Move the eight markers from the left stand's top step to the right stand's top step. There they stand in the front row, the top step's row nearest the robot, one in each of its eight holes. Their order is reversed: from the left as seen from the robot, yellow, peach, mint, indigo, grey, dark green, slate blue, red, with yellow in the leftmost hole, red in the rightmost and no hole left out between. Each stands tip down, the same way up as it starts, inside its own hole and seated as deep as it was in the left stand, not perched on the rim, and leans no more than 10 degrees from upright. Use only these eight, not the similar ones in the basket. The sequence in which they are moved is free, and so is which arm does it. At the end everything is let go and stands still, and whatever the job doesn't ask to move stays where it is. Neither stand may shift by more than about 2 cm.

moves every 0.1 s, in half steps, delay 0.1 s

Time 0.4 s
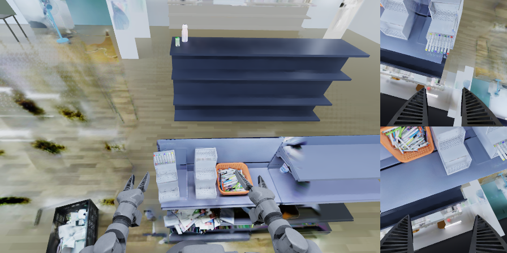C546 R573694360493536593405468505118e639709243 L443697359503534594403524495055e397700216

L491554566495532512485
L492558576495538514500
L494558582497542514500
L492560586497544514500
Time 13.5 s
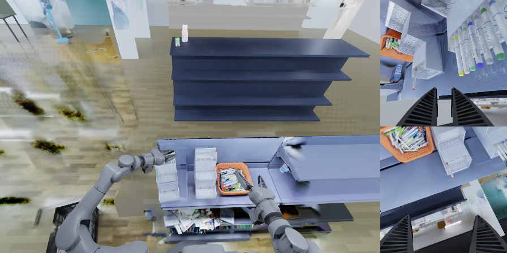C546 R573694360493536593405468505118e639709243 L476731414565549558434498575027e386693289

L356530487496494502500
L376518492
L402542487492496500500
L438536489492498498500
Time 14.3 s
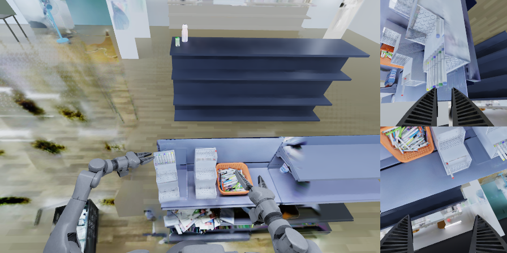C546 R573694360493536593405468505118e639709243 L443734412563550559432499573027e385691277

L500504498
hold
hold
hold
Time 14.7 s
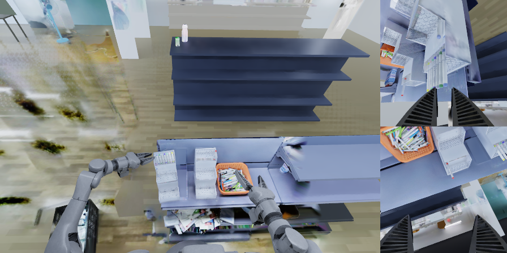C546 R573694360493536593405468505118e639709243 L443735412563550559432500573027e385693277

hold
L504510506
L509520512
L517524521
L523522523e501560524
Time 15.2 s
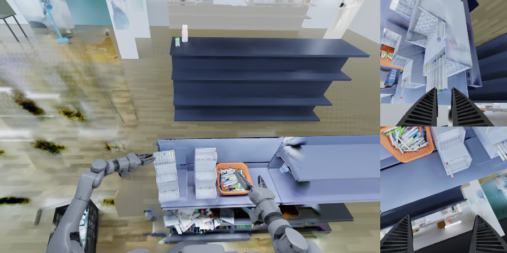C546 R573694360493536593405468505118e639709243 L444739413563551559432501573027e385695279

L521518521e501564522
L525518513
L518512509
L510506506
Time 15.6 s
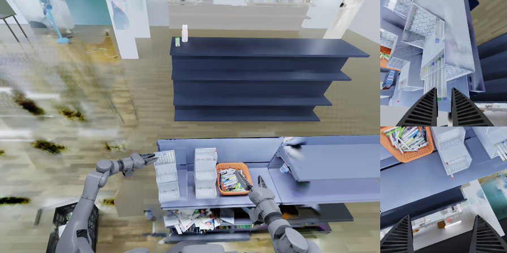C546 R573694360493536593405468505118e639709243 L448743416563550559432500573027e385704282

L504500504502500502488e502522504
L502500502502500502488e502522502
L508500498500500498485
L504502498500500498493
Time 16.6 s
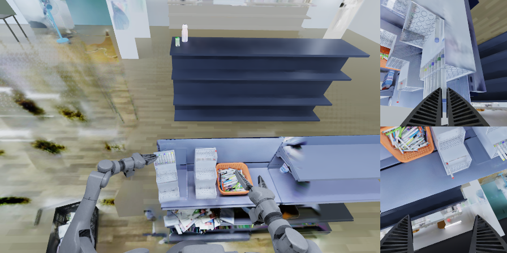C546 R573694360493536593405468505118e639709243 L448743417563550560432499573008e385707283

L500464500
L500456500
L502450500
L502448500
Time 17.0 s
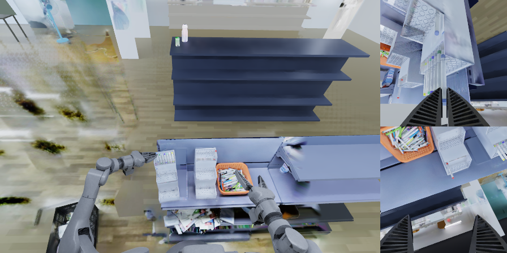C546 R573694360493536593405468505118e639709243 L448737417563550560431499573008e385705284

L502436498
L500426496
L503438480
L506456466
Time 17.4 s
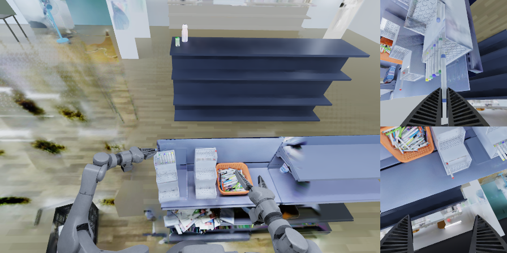C546 R573694360493536593405468505118e639709243 L449726416563550560432499573008e385702285

L522488463
L535508470e500522496
L569512487496502502500e505530528
L594508507
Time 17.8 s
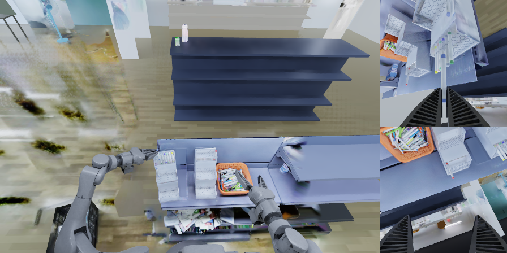C546 R573694360493536593405468505118e639709243 L454723411563550560431499573008e385703284

L621486516502506498500
L637480521504508498500
L647484519502508498500e534506592
L651482517502508498500e540494592
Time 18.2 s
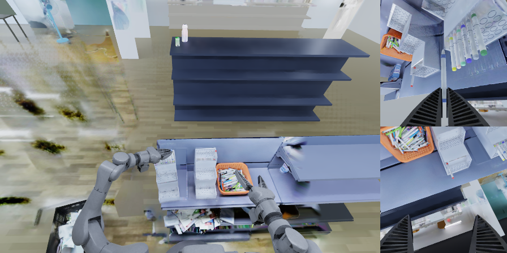C546 R573694360493536593405468505118e639709243 L478726414564551557434500575008e390709299

L639476523504506500500
L643480519504508500500
L647486515502508498500
L650490513500508498500e568486581
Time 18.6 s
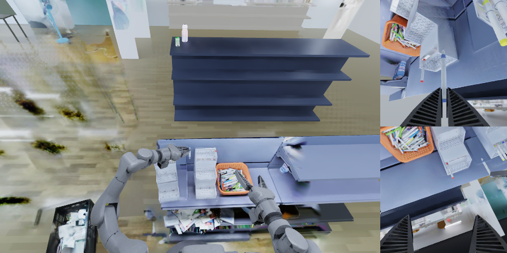C546 R573694360493536593405468505118e639709243 L506725418566551555436499577008e400710317

L643494517500506498500e567470571
L625480532504502496500
L603484531
L585494532
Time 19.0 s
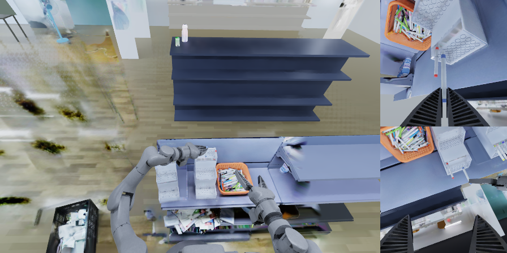C546 R573694360493536593405468505118e639709243 L532726422568551553439499579008e414707331

L553496529e527462523
L531494522e509458512
L503482520
L499488512
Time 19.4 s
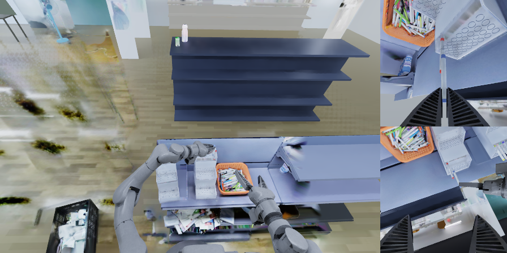C546 R573694360493536593405468505118e639709243 L542727426569550552440499580008e420703336

L500496504
L500496504
L498496504
L498496504
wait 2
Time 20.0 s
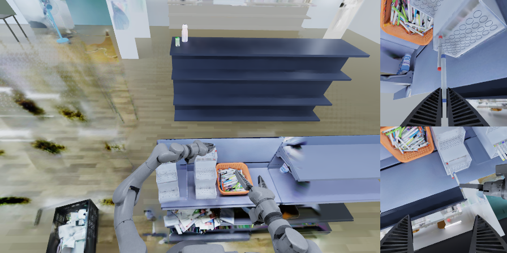C546 R573694360493536593405468505118e639709243 L542726427569550553439499579008e420702336

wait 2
L502506498500500502500
L504512498502500504500
L504522498
L502530500e492496496
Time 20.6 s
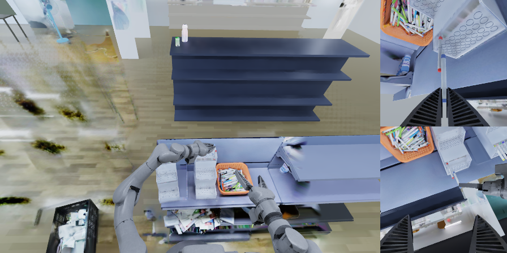C546 R573694360493536593405468505118e639709243 L542727427568550553439499579008e420702336

L500540500e488500493
L496536502
L500540500
L500550496
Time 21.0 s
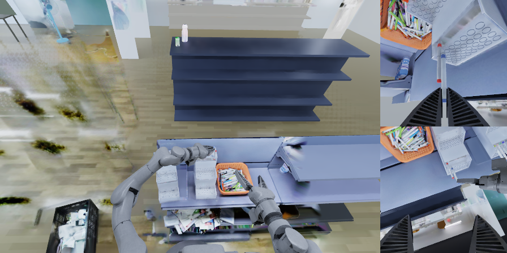C546 R573694360493536593405468505118e639709243 L542735427568551554439498579008e418703335

L500544498
L500538498
L502524498
L502516496
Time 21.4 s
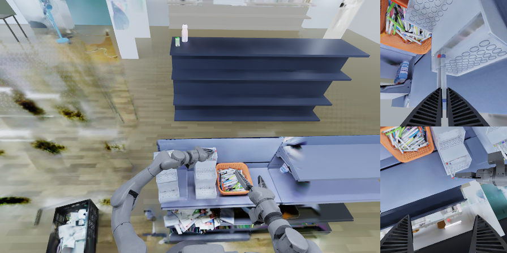C546 R573694360493536593405468505118e639709243 L542742427568551554439498579008e418707334

L502508498
L500504498
hold
hold
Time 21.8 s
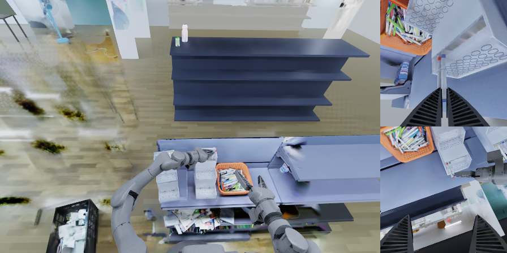C546 R573694360493536593405468505118e639709243 L542743427568551553439498579008e418708334

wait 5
L500502498500500500521
L498502498500500500521
L490494494500500500514
L484486489
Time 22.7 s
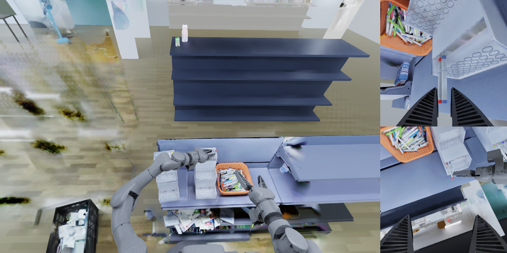C546 R573694360493536593405468505118e639709243 L542744426568550554439498579026e417708333

L463478476
L444472467
L413478472
L395490479498498502500
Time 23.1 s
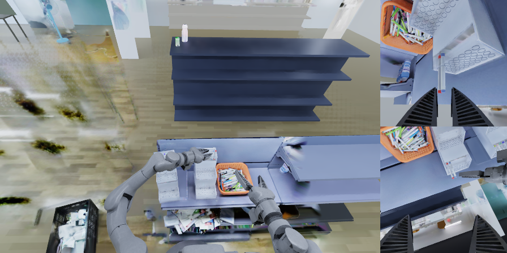C546 R573694360493536593405468505118e639709243 L534738422568550554439498580026e410706328

L373498482498496502500
L363498481498494502500
L359496483498492500500
L359496485498492500500e443480401
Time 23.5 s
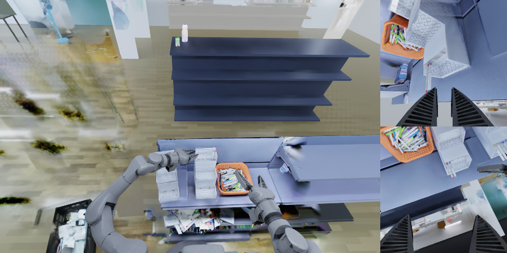C546 R573694360493536593405468505118e639709243 L510735418567550555438498578026e396702313

L357500485498492500500e453480400
L359508485498492500500
L359512485498492500500
L352510489498492500500
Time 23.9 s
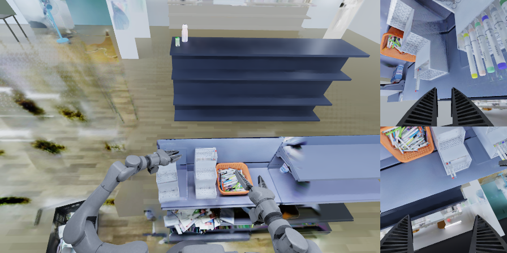C546 R573694360493536593405468505118e639709243 L484733415565550557435499576026e387697295

L356512493498494502500e491470428
L364510495e497478444
L396532491494496500500
L414524494
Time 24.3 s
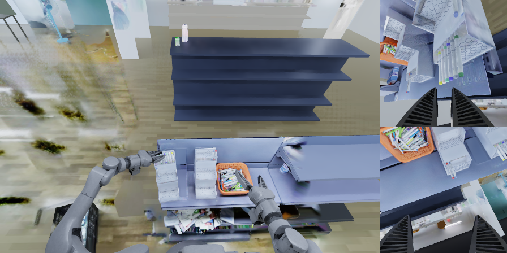C546 R573694360493536593405468505118e639709243 L458732413564550559433498574026e385690281

L442518495
L464522496
L484512499e498520498
L492500502e498518500
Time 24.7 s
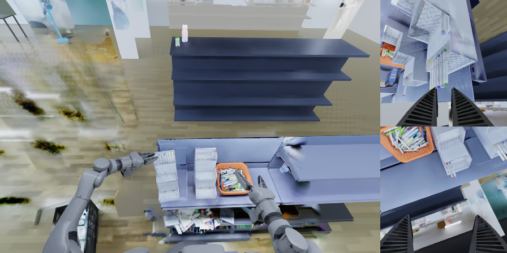C546 R573694360493536593405468505118e639709243 L448734412563550559432499573026e385690278

L498508498
L496506500
L496502500
hold
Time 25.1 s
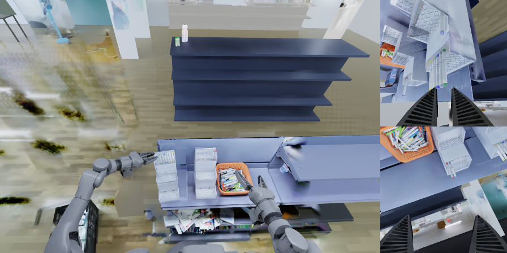C546 R573694360493536593405468505118e639709243 L448735412563550559432499573026e385692278

hold
hold
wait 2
L506510506
L511520513
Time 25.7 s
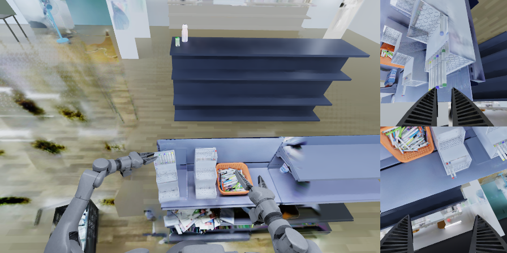C546 R573694360493536593405468505118e639709243 L447735412563550559432499573026e385692278

L517526519
L523524521e501564526
L523522519e503568524
L529522511
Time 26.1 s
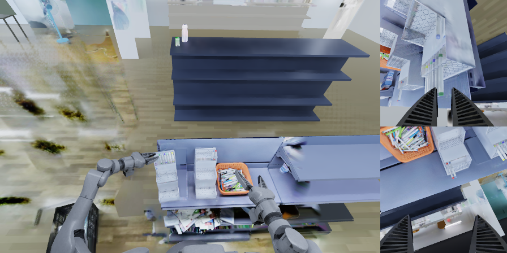C546 R573694360493536593405468505118e639709243 L449741416562551560431499572026e385699282

L522514507
L512506505
L504502504502500500488e504526504
L504502502502500500488e504528504
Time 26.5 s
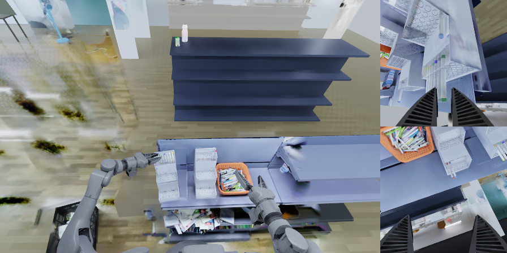C546 R573694360493536593405468505118e639709243 L452743418563550559431499573024e385705284

L510504496500502498485
L508504496500502500493
hold
hold
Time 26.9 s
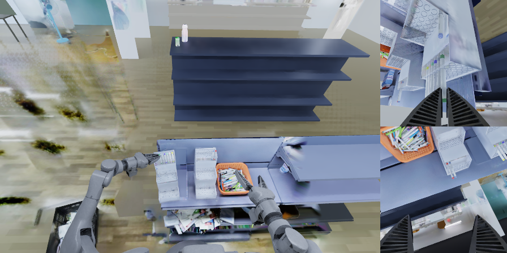C546 R573694360493536593405468505118e639709243 L452744418563550559432500573008e386708284

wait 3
L500488500
L500476500
L500462500
L502454498
L502448498
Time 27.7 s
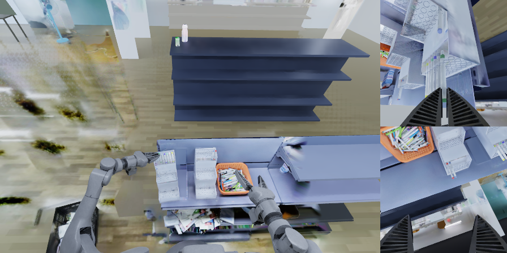C546 R573694360493536593405468505118e639709243 L452739418563550560432499573008e386706285

L502444498e501492514
L502434496e501488516
L502426496
L507442478
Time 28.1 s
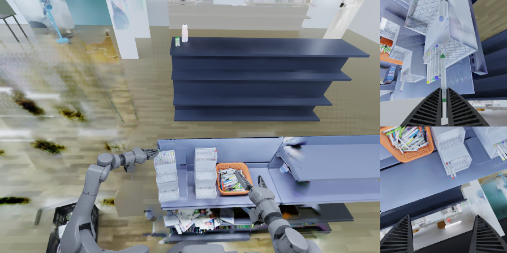C546 R573694360493536593405468505118e639709243 L452729417563550559432499573008e386704287

L512464461
L530494465
L547512476
L584504494498504500500
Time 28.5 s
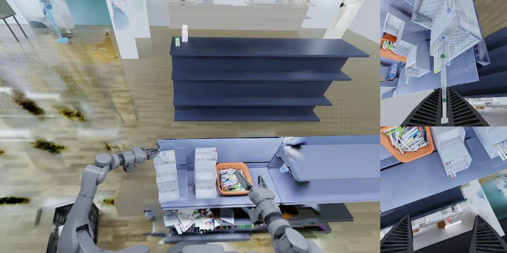C546 R573694360493536593405468505118e639709243 L456722412563550560432498573008e386703286

L612500509
L637486519502508498500
L649482519502510498500e534502594
L653482519502510498500e542492594
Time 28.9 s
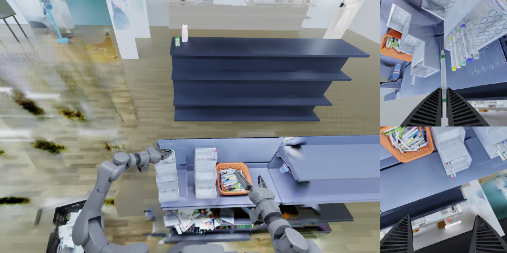C546 R573694360493536593405468505118e639709243 L478726414564551557434500575008e390709299

L643474523504506498500
L649480519502508498500
L655490515500508498500e570494593
L647490517500508498500e568480581
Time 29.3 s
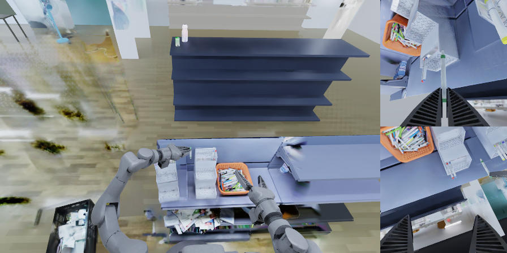C546 R573694360493536593405468505118e639709243 L507726418567551554437499578008e401710318

L635482529504504496500
L611486531
L591496532e550468544
L557498529e527458527
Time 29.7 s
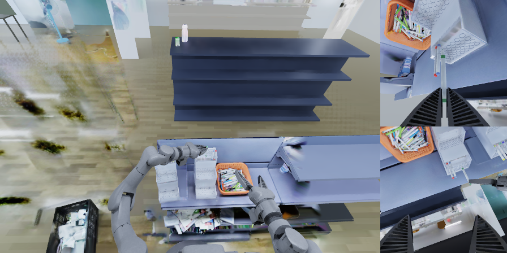C546 R573694360493536593405468505118e639709243 L532727422569551552440499580008e414708331

L529486525
L511488517
L504494506
L500494504
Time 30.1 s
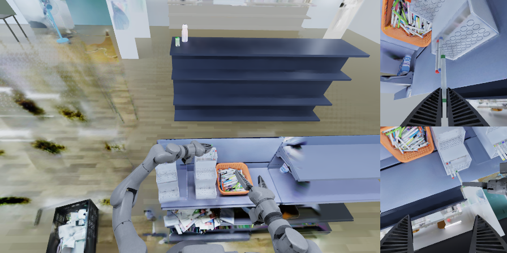C546 R573694360493536593405468505118e639709243 L538726426569550553440499580008e417704334

L500496504
L498496504
L498496504
L498498504
L500498502
hold
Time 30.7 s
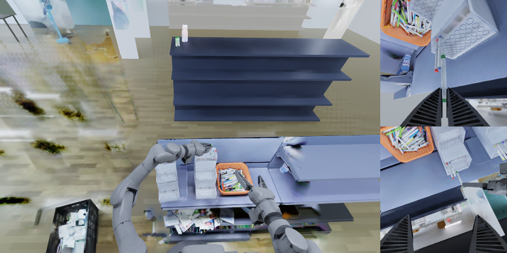C546 R573694360493536593405468505118e639709243 L538726426569550553439499580008e417704334

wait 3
L502506500500500504500
L506512500500500508500
L504522500500500506500
L502528498e492484498
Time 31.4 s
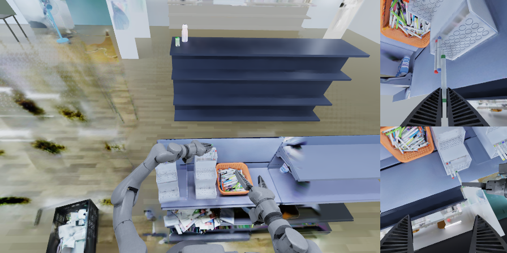C546 R573694360493536593405468505118e639709243 L538727427567551553439498579008e418703335

L500540498e486492493
L496532502
L500540500
L500552498
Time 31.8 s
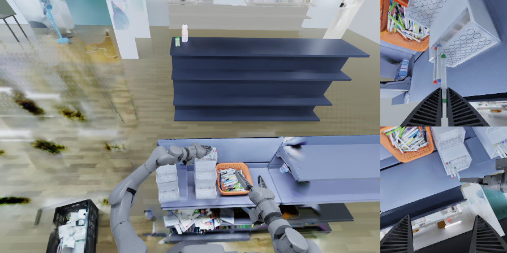C546 R573694360493536593405468505118e639709243 L538734427567552553439497579008e416703334

L500544496
L500538496
L502526496
L502516496
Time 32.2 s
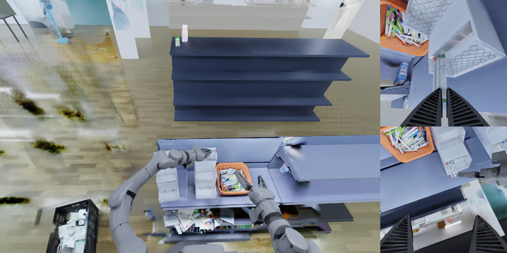C546 R573694360493536593405468505118e639709243 L538742427567552553439497579008e416706333

L502506496
L502504496
L502502496
L502502496
hold
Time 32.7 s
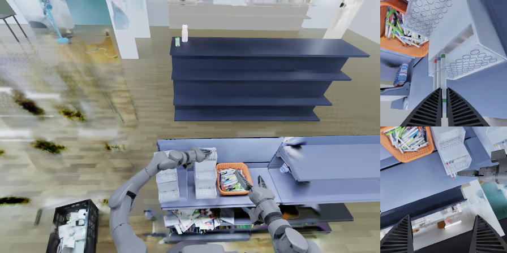C546 R573694360493536593405468505118e639709243 L538743427567552553439497579008e416707332

hold
hold
L500500500500500502521
L500500500500500502521
L490494494500500502515
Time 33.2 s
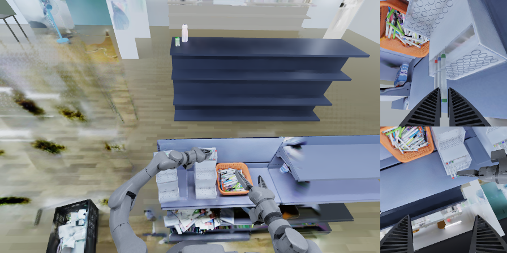C546 R573694360493536593405468505118e639709243 L539743426567552553439497579019e415707332

L481488487
L457474476
L438468467
L405478471
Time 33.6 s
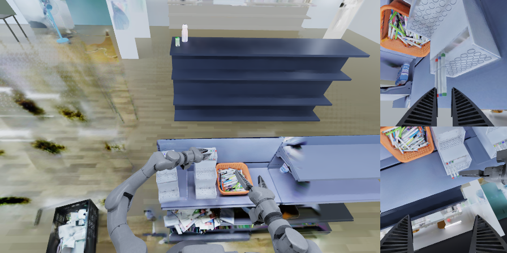C546 R573694360493536593405468505118e639709243 L533739423567552553439497580027e411706329

L385488476498498500500
L363494481498494498500
L357492483498492498500
L353496483498490498500
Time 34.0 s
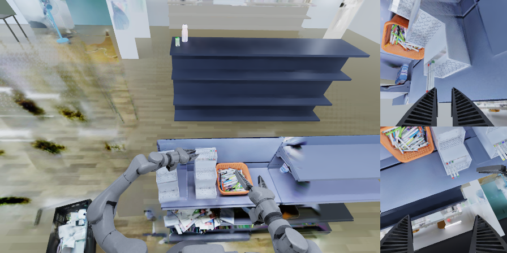C546 R573694360493536593405468505118e639709243 L511735419567551554438497579027e397702314

L353496485498490498500
L351502485498492498500
L348502487500492500500e471474400
L350506495500492500500e482478413
